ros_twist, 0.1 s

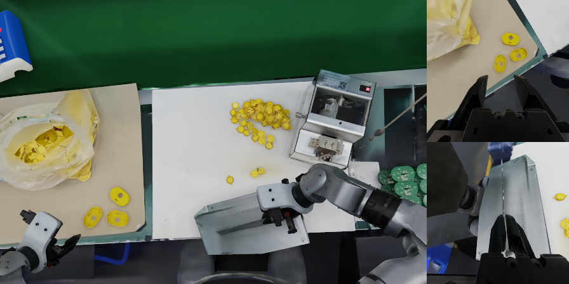R 143 -56 82, -43 59 -69, 90 21 -38, 3. L 118 375 93, 40 -23 -89, -49 -87 1, 45. Camera 160 10 851, 20 6 -98, 1 -100 -6

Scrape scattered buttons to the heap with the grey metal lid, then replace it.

right_twist: {linear: {x: 0.000, y: 0.000, z: 0.000}, angular: {x: 0.00, y: 0.00, z: 0.00}}
right_gripper: {position: 0.000}
left_twist: {linear: {x: 0.000, y: 0.000, z: 0.000}, angular: {x: 0.00, y: 0.00, z: 0.00}}
left_gripper: {position: 0.046}
